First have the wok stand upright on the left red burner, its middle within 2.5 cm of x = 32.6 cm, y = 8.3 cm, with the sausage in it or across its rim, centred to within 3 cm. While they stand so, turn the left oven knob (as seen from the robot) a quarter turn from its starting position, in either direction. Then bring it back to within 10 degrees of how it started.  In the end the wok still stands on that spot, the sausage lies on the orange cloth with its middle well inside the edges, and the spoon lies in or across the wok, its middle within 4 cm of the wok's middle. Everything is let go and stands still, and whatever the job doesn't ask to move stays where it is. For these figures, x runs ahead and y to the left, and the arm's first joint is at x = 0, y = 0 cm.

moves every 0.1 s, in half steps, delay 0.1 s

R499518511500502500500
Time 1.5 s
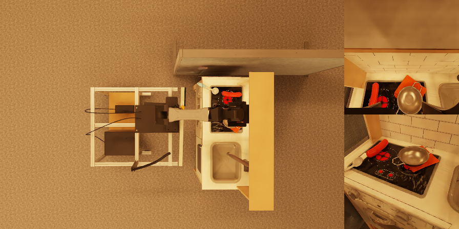C592 R596948243572569499500499400074

R497534523501504503500
R496560536502506505491
R490584547502508510491
R490588542502512510500
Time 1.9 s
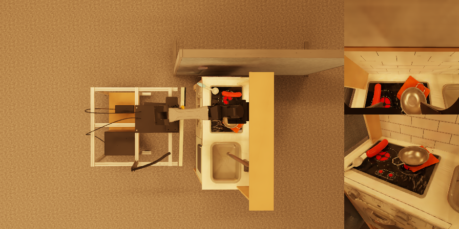C592 R597952247572569500500499400064

R491588540500514509496
R497584538500516504493
R498586539500516504500
R498592539501516507496
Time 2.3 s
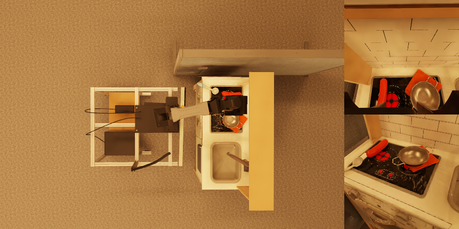C592 R595963255570571498498500400058

R498596539500518509493
R497592538500518509500
R496588536498516508496
R494580530499516506492
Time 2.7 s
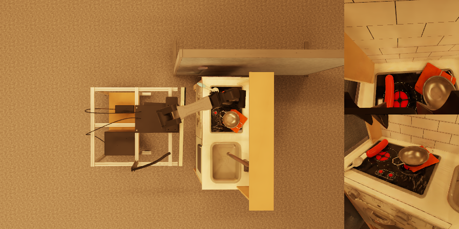C592 R594974263568573495493500400051

R495572524499514506500
R493566519499512506500
R491556513497510505500
R488552510497508505500
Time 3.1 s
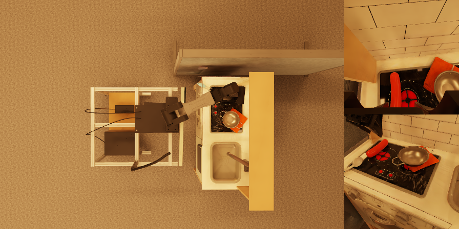C592 R595982268567574492488500401047

R488548507497508505500
R487548505496506507500
R487548503496506507500
R486548502496506509500
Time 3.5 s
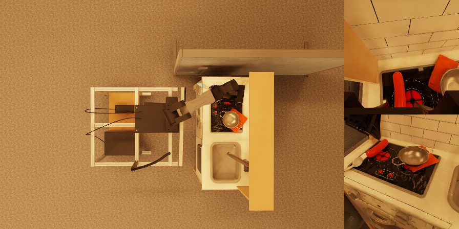C592 R595985271567574491486501401047

R483548503496504509500
R482544500496504509500
R481540497496504509500
R483536494494502508500
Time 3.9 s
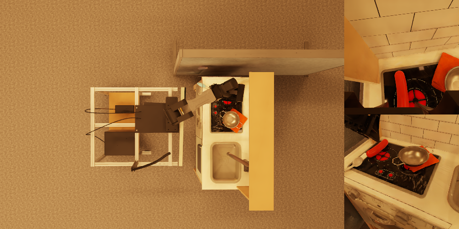C592 R595987272566574491485502401047

R484534492494502508500
R482534491494502508500
R481534493494502508500
R481530493494500508500
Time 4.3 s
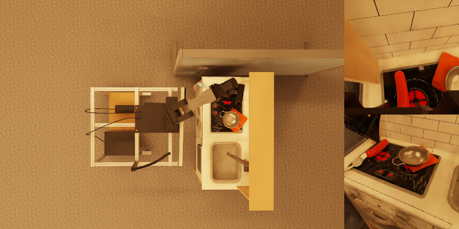C592 R595988272566574490484501401047

R489518495497500505500
R497504496
hold
hold
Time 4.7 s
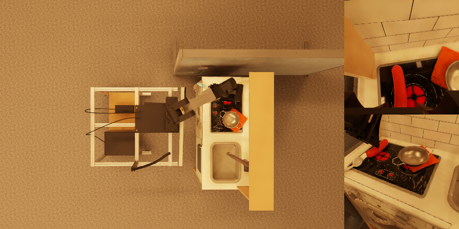C592 R593991271564576489484499401047

R507516499500502500500
R510528498500504500500
R511532501
R507532499
R509522500501504498500
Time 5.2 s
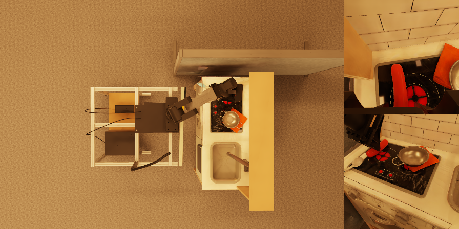C592 R593995271563577488483498401047

R511518501
R510516503
R508514502
R506514501
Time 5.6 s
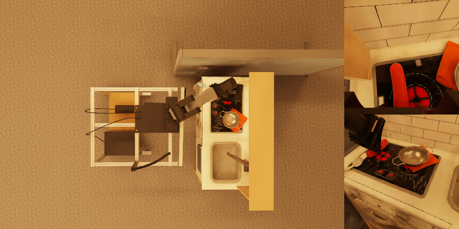C592 R594999271562577487482498402047

R506514501
R504514500
R504510500
R504508500
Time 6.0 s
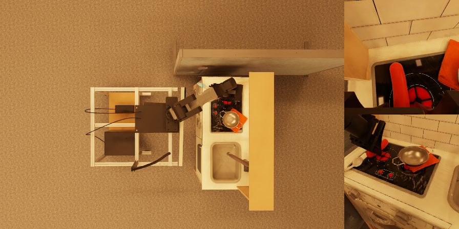C592 R594999272563577487482498402047

R504508500
R504508500
R504508500
R504508500
R504508500
R504508500
R504508500
R504508500
R504508500
R504508500
R504508500
R504504500
R504502500
R504502500502502496495
R504502500502502496495
R504502500501502498493
R503502499500500500493
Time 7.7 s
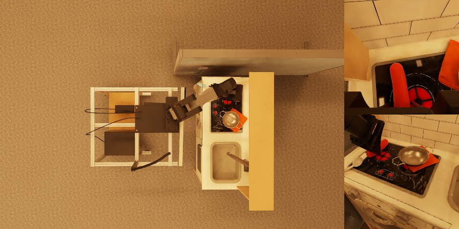C592 R594999272563576487482498402039

R503502499500500500495
R501502498500500500493
R501502498500500500493
R500502500500500500495
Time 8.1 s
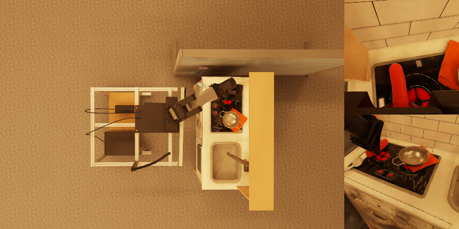C592 R594999272563576487481498402030

R498502499500500500493
R498502499499500502495
R498502499499500502495
R498502499499500502507
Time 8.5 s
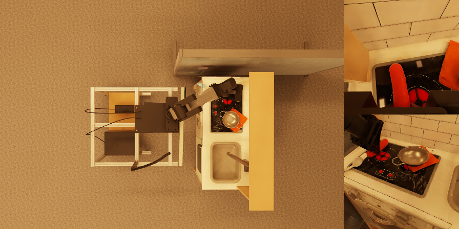C592 R595999272564576487481499402026

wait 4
R498494499
R501486498
R501474498
R503460499
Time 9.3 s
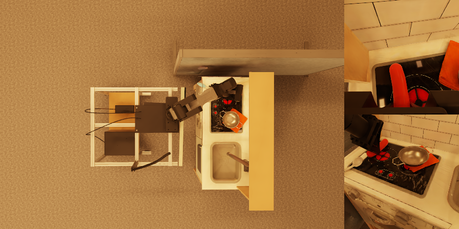C592 R595999272564576487481498402026

R504442500
R506424501
R507412504504500493500
R505408503504500491500
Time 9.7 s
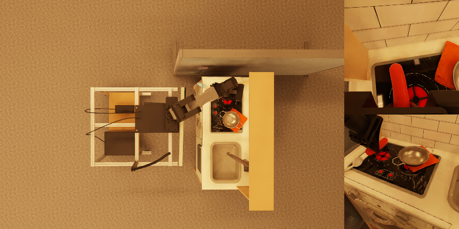C592 R594997271561578485481496402026

R504430502504500493500
R500452500
R500470500
R502472501
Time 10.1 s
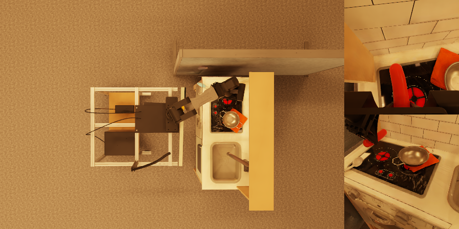C592 R594990271562577486481497402026

R507470504504500493500
R509470504504500493500
R511470505504500491500
R511474505504500493500
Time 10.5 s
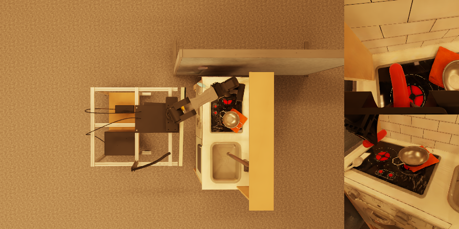C592 R594989271562578486481497402026

R505486503
R502496501
R498504499
R498504499
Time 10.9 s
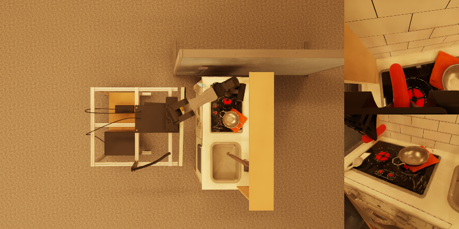C592 R595986272564576487481499402026

R498504499
R498504499
R498504499
R498504499
R498504499
R498504499
R498504499
R500502478498508495500
R501502453496516489500
R504502424494526481500
R508496408493534474500
R515490429495528475500
R520486432496528471500
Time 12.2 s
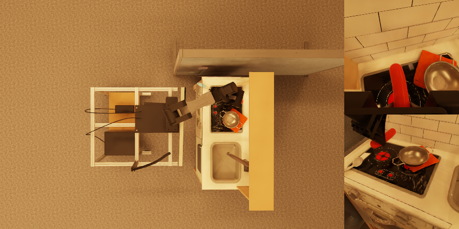C592 R594988261565572476470495405026

R522486428495530469500
R519488436496526471500
R516488436495526473500
R519486444495522473500
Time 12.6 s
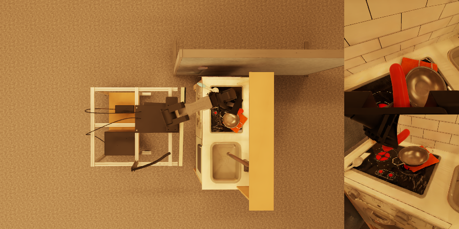C592 R595988250568565464457496410026

R517486444495522473500
R516488450496520476500
R513490460496514480500
R513492469497510483500
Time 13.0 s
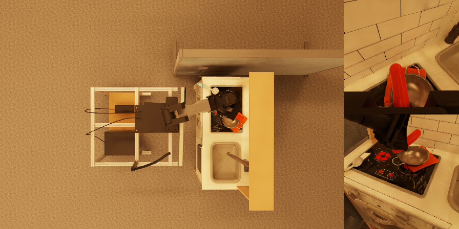C592 R596988243568558456448498415026

R509494473498508486500
R508498475497506487500
R507498477496506489500
R506500479495506491500
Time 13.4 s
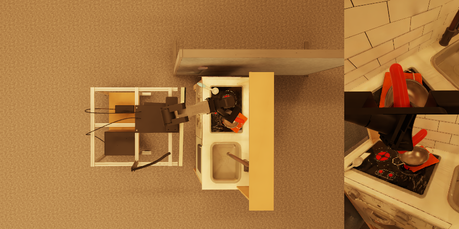C592 R597987238569554453443501418026

R506500479495504491500
R503504481496504494500
R500506487
R502504492
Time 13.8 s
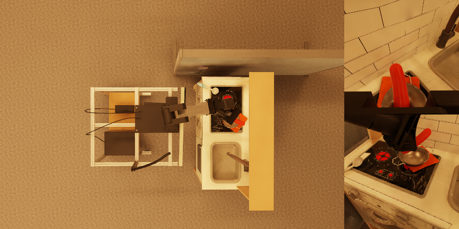C592 R598987236570552450441502419026

R501504494
R500506496
R498506495
R498506495
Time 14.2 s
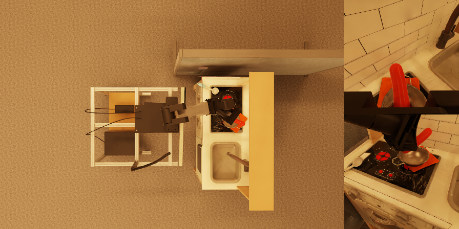C592 R598987235570551450441503419026

R498506495
R499504497
hold
hold
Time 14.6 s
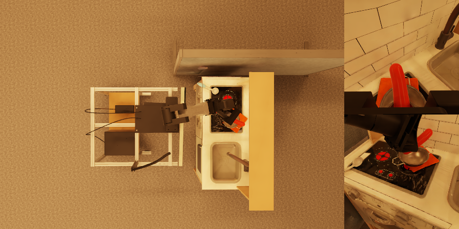C592 R598987235570550450441502420026

hold
R497516501
R496526500
R496530500
R497524501
